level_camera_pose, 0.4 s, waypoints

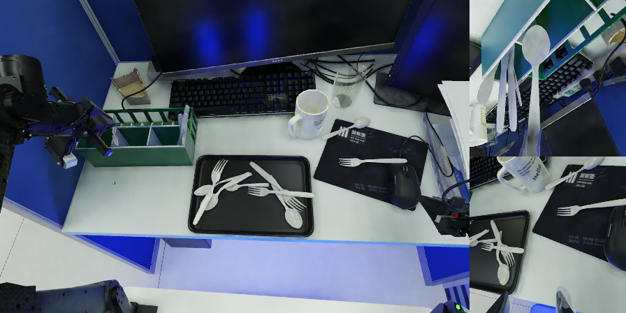R 295 520 190, -40 59 70, 87 48 10, 30. L -302 482 370, 26 81 52, -65 -25 72, 8. Camera 723, -8 87 49, 100 9 0
R574630297460559570587548510030 L425621343526581552435475572008

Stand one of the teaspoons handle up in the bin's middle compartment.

L418623357529571564408502540000
